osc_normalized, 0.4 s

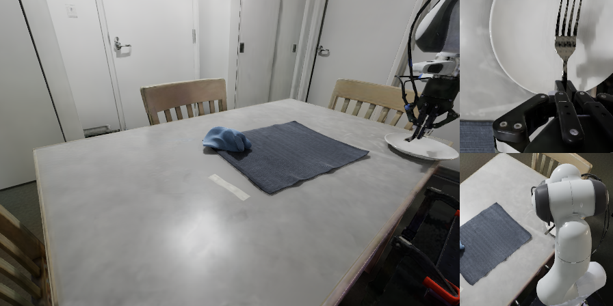R 289 -341 73, 0 10 -100, -99 11 1, 8. Camera 190 518 312, 66 -59 -47, -64 -76 5

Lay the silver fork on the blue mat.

[0.289, 0.124, 0.040, -0.025, 0.018, -0.356, 0.99]
